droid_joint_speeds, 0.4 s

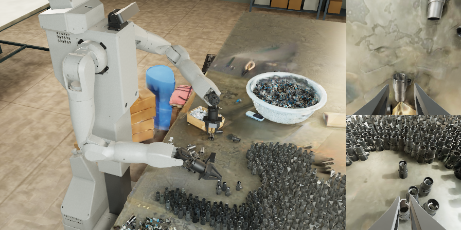R joints -1 -7 10 92 -9 -28 -3, 660 -156 62, 89 12 -44, 13 -99 -1, 14. L joints 38 49 -62 -96 -1 50 58, 529 190 48, 4 -20 -98, -97 -26 1, 35. Camera 899 -1446 1310, -29 77 -56, 94 35 0

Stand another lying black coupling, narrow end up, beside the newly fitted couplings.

[-0.02, 0.00, -0.01, 0.05, 0.00, -0.07, 0.00, 0.89, -0.04, -0.03, -0.01, 0.04, 0.00, -0.02, -0.05, 0.59]
